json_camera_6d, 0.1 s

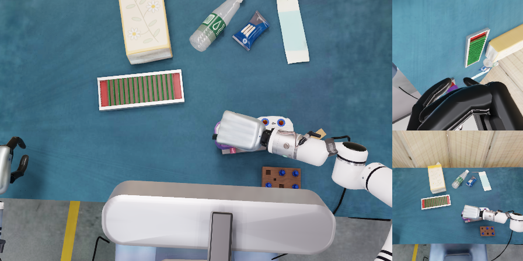R 88 22 1007, -16 41 90, -97 -26 -5, 11, tips -19 106 104, -41 118 136, -43 79 92, -54 79 74, -68 84 61. L -414 52 938, 62 -27 74, -6 -95 -30, 16, tips 28 98 114, 53 114 133, 49 78 87, 63 78 74, 72 83 55. Camera 1117, 0 -19 -98
{"right": {"position": [0.088, 0.022, 1.007], "rotation": [-0.209, 0.877, -0.433, -0.965, -0.256, -0.052], "gripper": 0.011, "thumb": [-0.019, 0.106, 0.104], "index": [-0.041, 0.118, 0.136], "middle": [-0.043, 0.079, 0.092], "ring": [-0.054, 0.079, 0.074], "little": [-0.068, 0.084, 0.061]}, "left": {"position": [-0.414, 0.052, 0.938], "rotation": [-0.781, -0.137, 0.610, -0.063, -0.953, -0.295], "gripper": 0.016, "thumb": [0.028, 0.098, 0.114], "index": [0.053, 0.114, 0.133], "middle": [0.049, 0.078, 0.087], "ring": [0.063, 0.078, 0.074], "little": [0.072, 0.083, 0.055]}}

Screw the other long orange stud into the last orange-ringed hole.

{"right": {"position": [0.091, 0.024, 1.009], "rotation": [-0.175, 0.888, -0.426, -0.945, -0.273, -0.180], "gripper": 0.000, "thumb": [-0.019, 0.105, 0.105], "index": [-0.041, 0.119, 0.136], "middle": [-0.043, 0.079, 0.092], "ring": [-0.054, 0.079, 0.074], "little": [-0.068, 0.084, 0.061]}, "left": {"position": [-0.414, 0.052, 0.938], "rotation": [-0.780, -0.138, 0.610, -0.063, -0.953, -0.296], "gripper": 0.018, "thumb": [0.028, 0.098, 0.114], "index": [0.053, 0.114, 0.133], "middle": [0.049, 0.078, 0.087], "ring": [0.063, 0.078, 0.074], "little": [0.072, 0.083, 0.055]}}
